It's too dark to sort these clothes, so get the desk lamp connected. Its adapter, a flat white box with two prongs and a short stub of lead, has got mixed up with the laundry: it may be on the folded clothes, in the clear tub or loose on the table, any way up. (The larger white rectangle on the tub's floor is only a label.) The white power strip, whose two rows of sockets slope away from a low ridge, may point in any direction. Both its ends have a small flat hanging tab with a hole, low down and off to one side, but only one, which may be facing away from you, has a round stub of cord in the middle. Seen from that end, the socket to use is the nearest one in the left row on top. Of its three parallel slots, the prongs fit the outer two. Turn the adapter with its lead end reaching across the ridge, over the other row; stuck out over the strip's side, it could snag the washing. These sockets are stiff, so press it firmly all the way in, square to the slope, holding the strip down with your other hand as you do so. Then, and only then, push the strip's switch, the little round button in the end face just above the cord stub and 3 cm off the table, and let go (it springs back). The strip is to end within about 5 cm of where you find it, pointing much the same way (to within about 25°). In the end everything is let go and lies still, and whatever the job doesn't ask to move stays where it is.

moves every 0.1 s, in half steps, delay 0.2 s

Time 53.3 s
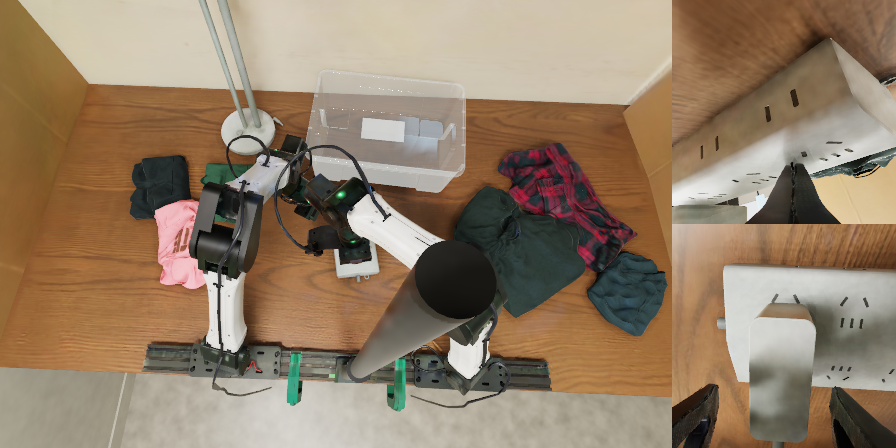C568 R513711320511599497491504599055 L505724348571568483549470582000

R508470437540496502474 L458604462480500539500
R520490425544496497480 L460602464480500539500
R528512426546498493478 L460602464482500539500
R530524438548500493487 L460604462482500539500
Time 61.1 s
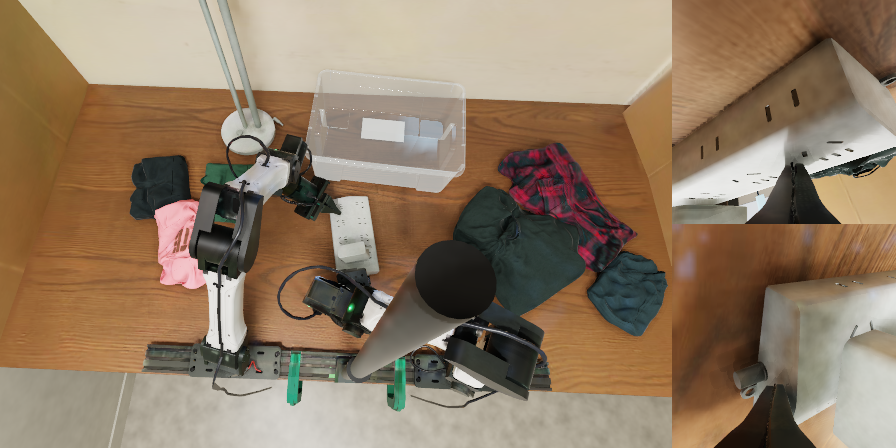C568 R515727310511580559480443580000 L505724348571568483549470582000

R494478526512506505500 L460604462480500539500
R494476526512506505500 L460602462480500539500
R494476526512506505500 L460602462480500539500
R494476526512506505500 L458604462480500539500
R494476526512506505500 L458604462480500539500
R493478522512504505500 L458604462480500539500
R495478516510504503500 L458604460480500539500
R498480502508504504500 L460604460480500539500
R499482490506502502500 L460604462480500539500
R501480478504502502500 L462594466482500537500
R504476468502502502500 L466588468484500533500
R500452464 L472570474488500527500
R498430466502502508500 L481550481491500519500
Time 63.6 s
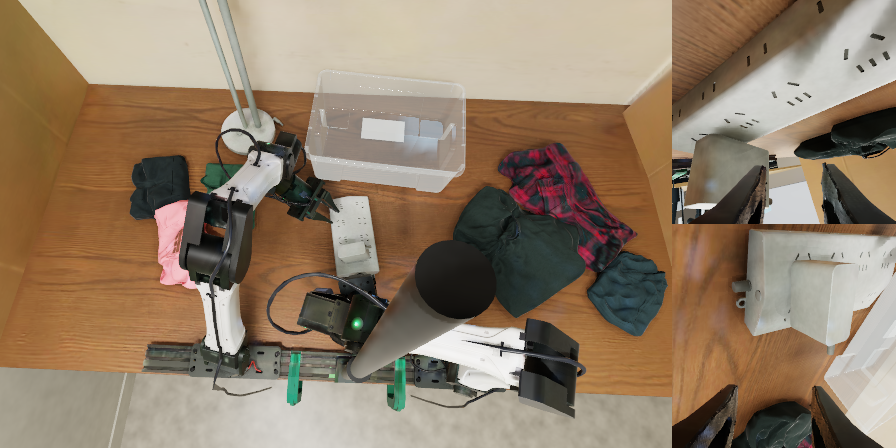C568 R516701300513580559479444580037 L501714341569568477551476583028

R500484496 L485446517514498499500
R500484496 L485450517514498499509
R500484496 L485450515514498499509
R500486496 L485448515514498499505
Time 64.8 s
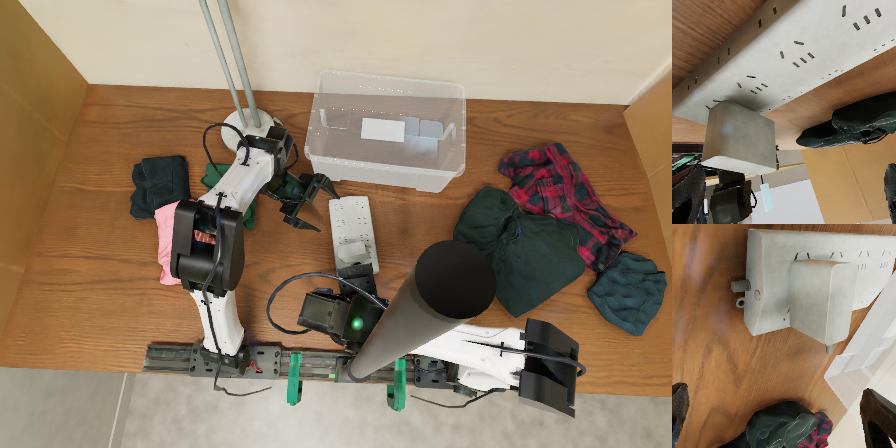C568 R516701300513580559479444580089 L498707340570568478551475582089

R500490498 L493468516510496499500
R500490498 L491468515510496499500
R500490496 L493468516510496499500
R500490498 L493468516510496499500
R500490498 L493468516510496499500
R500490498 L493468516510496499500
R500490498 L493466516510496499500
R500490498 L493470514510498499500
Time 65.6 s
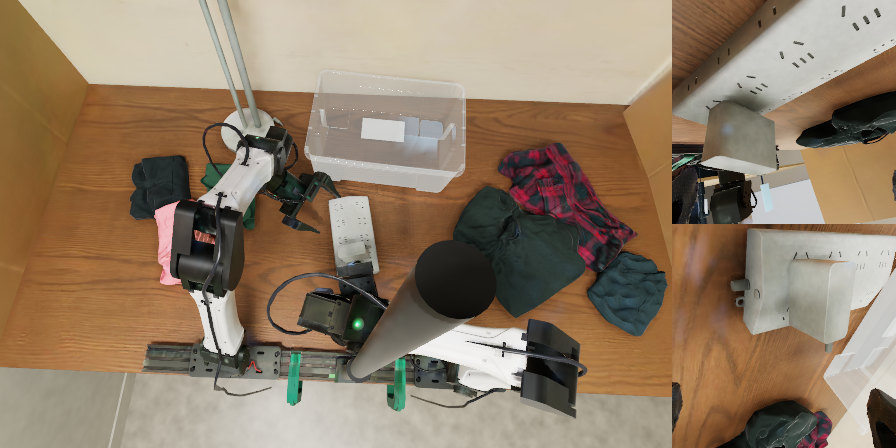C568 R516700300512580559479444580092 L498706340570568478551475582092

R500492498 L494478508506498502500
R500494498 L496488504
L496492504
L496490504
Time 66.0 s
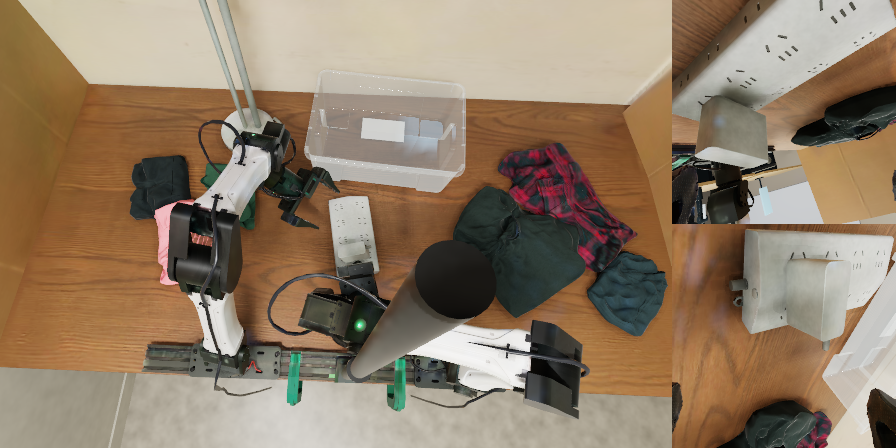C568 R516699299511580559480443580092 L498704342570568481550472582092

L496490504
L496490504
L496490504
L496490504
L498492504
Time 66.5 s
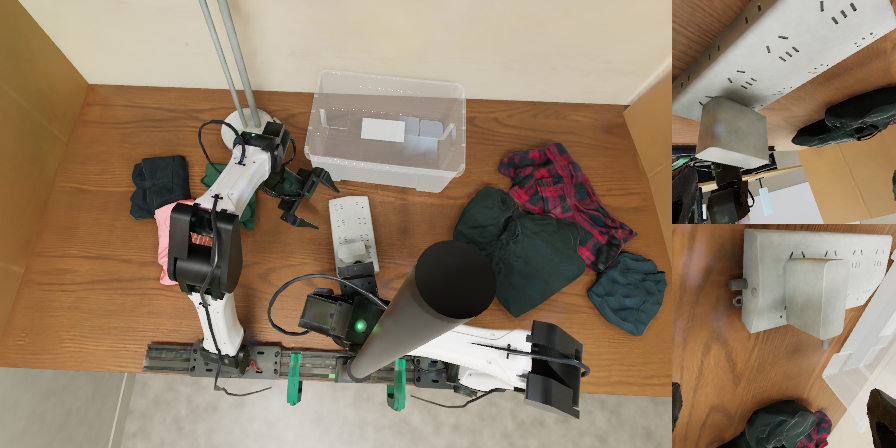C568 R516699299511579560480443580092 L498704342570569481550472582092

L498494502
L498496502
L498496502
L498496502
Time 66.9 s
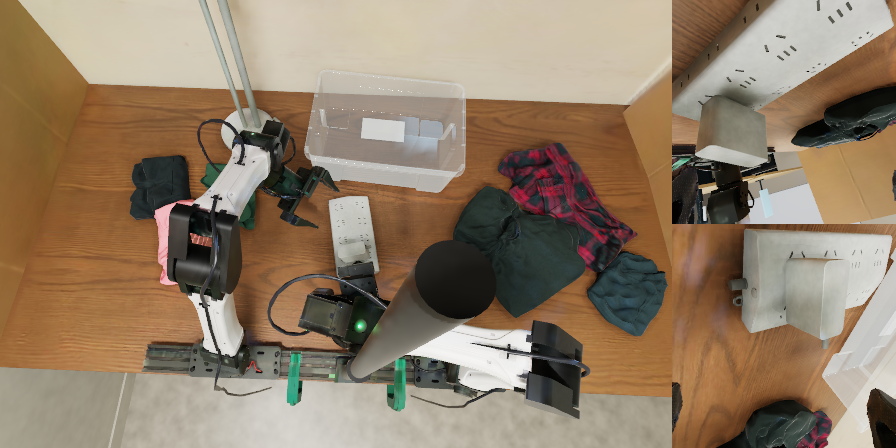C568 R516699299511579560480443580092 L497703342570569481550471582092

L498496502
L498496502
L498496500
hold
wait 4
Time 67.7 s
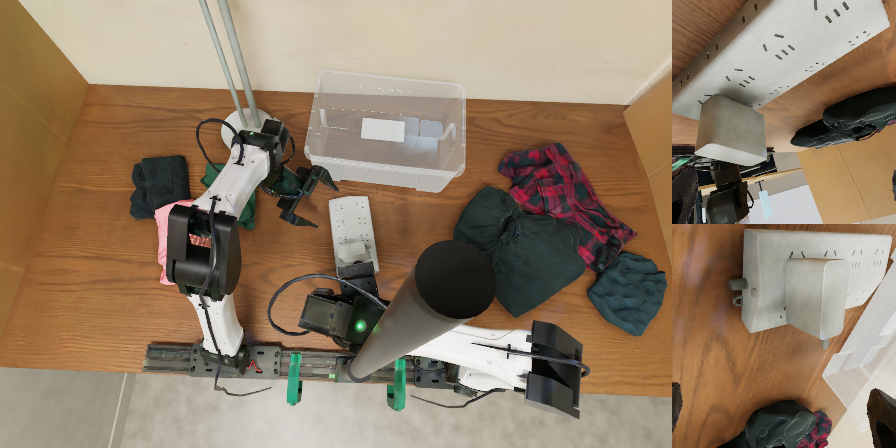C568 R516699299511579560480443580092 L497702342570569482550471582092

hold
hold
hold
hold
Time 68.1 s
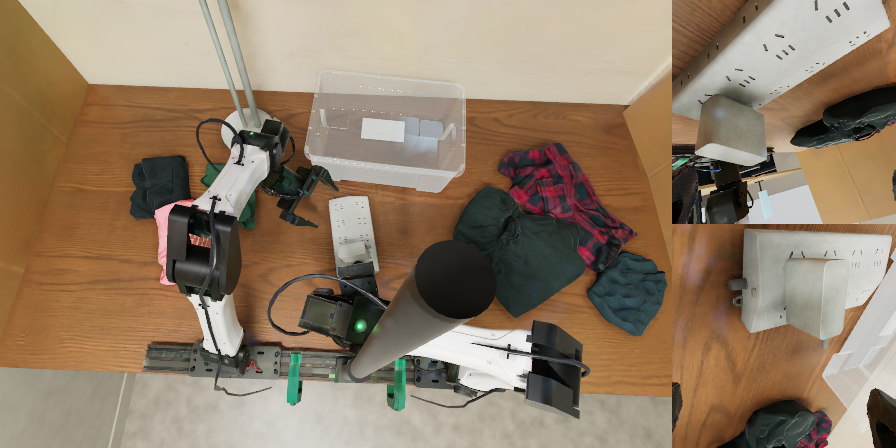C568 R516699299511579560480443580092 L497702342570569482550471582092

hold
hold
hold
hold
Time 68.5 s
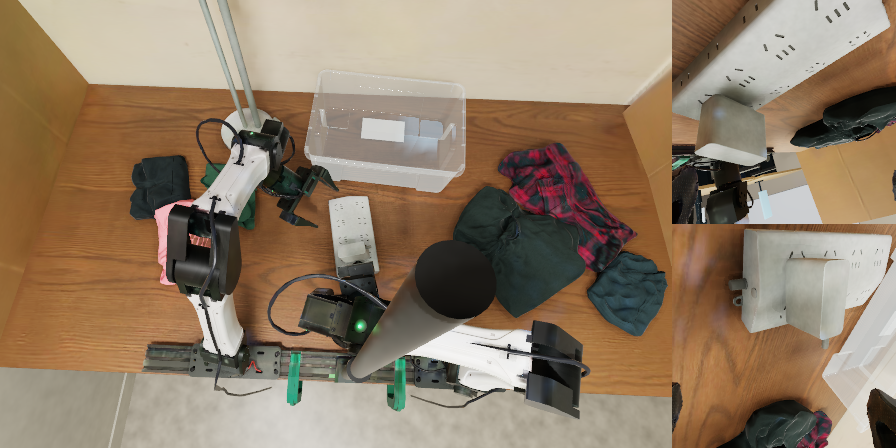C568 R516699299511579560480443580092 L497702342570569482550471582092

hold
hold
hold
hold
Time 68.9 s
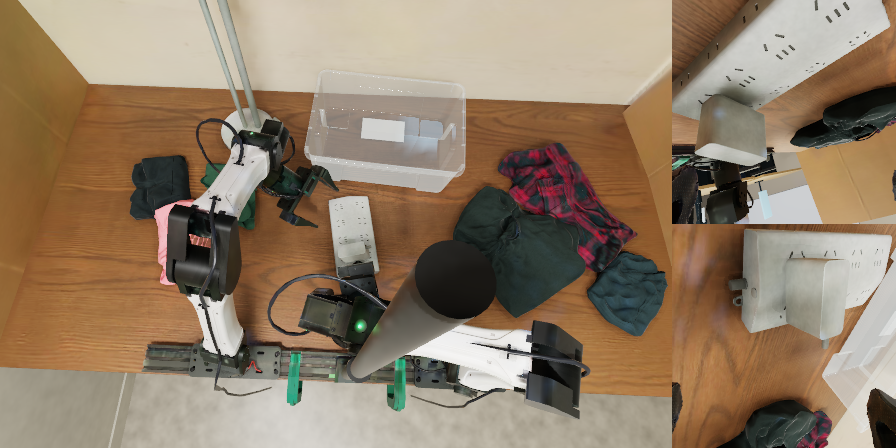C568 R516699299511579560480443580092 L497702342570569482550471582092

done
